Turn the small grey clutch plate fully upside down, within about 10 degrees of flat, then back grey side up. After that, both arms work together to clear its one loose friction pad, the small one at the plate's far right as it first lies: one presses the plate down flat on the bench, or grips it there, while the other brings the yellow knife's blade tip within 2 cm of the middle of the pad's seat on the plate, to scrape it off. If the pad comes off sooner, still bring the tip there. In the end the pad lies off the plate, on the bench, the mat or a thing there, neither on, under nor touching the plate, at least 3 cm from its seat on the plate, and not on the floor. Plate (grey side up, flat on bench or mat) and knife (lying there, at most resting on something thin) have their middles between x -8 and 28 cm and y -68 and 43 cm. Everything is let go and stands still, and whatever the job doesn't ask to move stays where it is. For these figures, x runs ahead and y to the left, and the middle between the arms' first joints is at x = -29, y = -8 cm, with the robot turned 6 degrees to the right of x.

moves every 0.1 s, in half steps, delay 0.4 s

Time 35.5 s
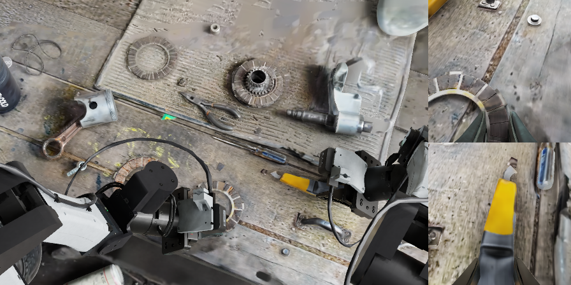C569 R550759331429569513518500598025 L506760313579562503503501400019

L501500487
L501500487
L501500487
L501500487
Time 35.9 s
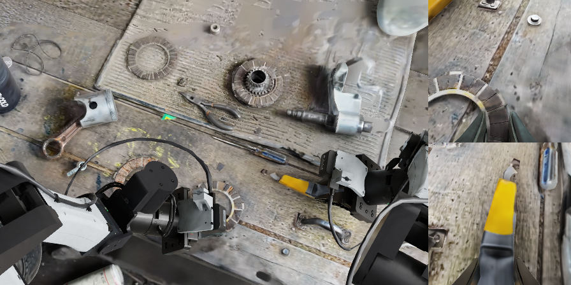C569 R550759330427567514520501598025 L506760313579562503503501400019

R503498501 L503496486
L505490485500504496490
R503500501 L503490481
L505492479
L502494478
L502496478497504499490
L501498480
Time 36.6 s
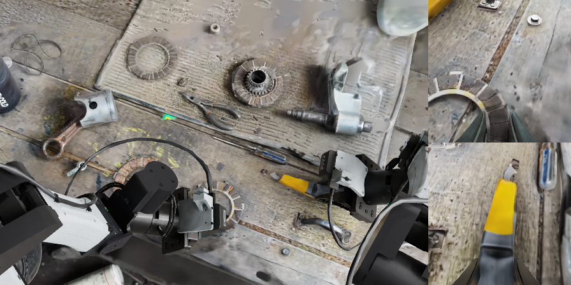C569 R550759330427567514520501598025 L506760313579562503503501400019

L501500480
L499500481
L499502481
R500500500500500500518 L498502479496504501518
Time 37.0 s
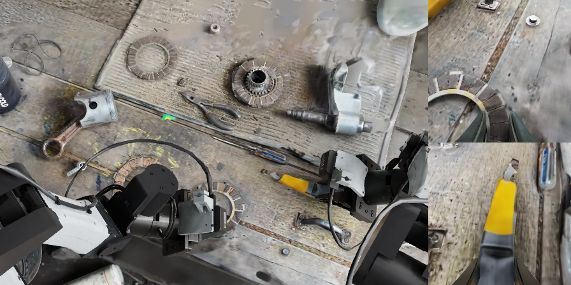C569 R550759330427567514520501598025 L506760312579561504503502400019

R500500500500500500518 L498502479496504501518
R500500500500500500514 L500500485497504499512
L497500493
L496500495
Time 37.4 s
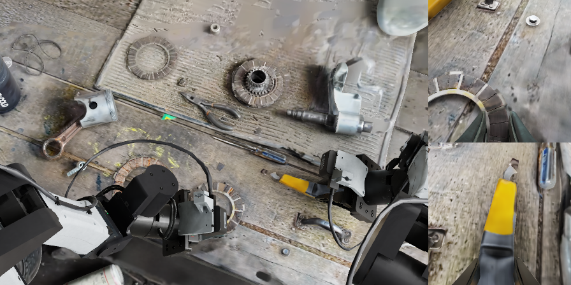C569 R550759330427567515520501598027 L507760312579561504503502400021

hold
R503494501501498497500 L500492500504500499500
R504486505503498497500 L503484501505500496500
R507466508508498493500 L509462505509500490500
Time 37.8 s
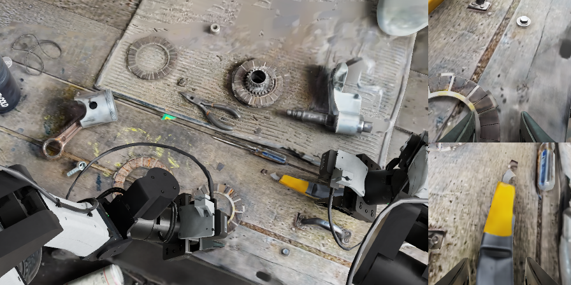C569 R550759330427567515521501598042 L507760310579561501501500400035

R510446513515498490500 L514442514513500484500
R514418520524498484500 L523412521518498476500
R515396522529500480500 L533384530525498464500
R514394518529500480500 L539364534529498459500
R510400513527500481500 L535362534529498459500
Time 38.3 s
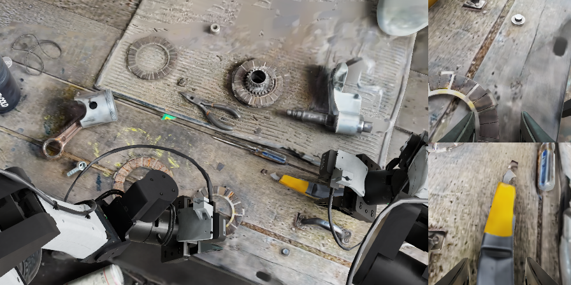C569 R550758330427567515521500598042 L506760308579562500500499400036

R505438507516498487500 L528392528524498467500
R503468503508500493500 L522420524516498476500
R503490501 L520442522512498482500
R502494499 L518444523512498482500
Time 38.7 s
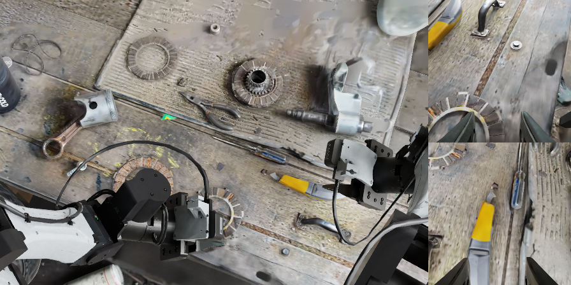C569 R552744333433570525520484597042 L507750309584554503500506400036

R502494499 L518444523512498482500
R502494499 L518444523512498482500
R502494499 L518448519511498485500
R502494499 L515462516508498488500
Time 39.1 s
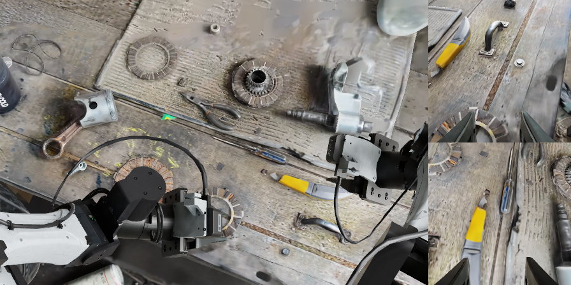C569 R552739334435570529520479596042 L508745310587550505501509400036

R502496499 L514472514507498491500
L509482512505498496500
L505490507
L502496506
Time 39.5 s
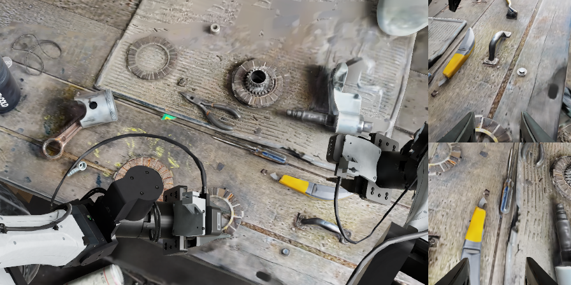C569 R552738334435571529520479596042 L509741310589546507501512401036

L500500504
L497504503
L497504503
hold
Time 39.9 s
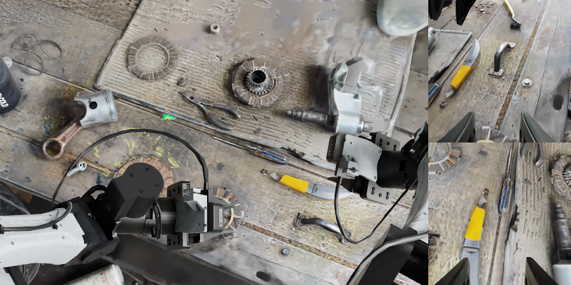C569 R552738334436571529519478596042 L511738311590542508502514401036

hold
hold
hold
hold
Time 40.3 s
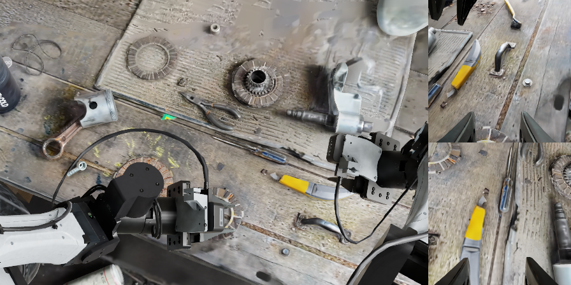C569 R552738334436571529519478596042 L511738312590543508502514401036

hold
hold
hold
hold
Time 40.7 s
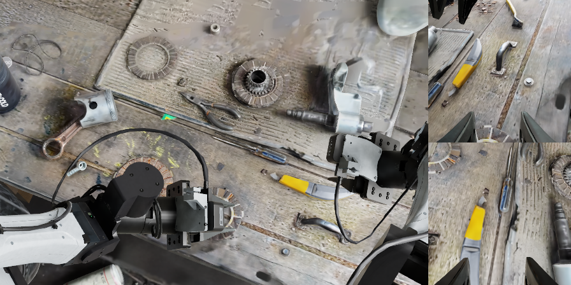C569 R552738334436571529519478596042 L511738312590543509502515401036

hold
hold
hold
hold
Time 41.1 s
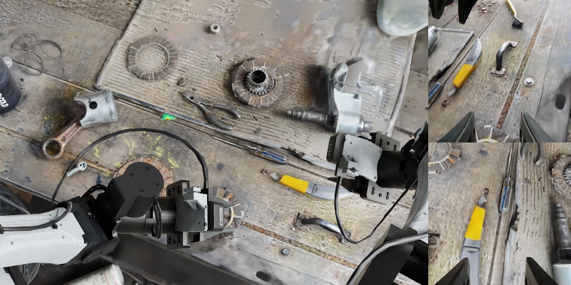C569 R552738334436571529519478596042 L511738312590543509502515401036

hold
hold
hold
hold
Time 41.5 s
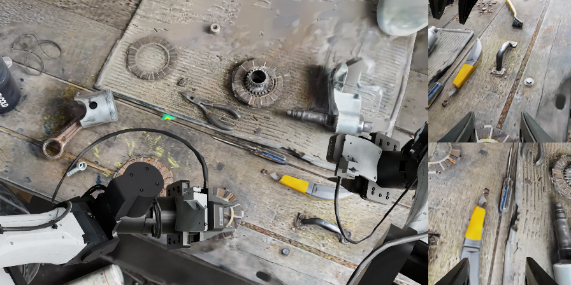C569 R552738334436571529519478596042 L511738312590543509502515401036

done
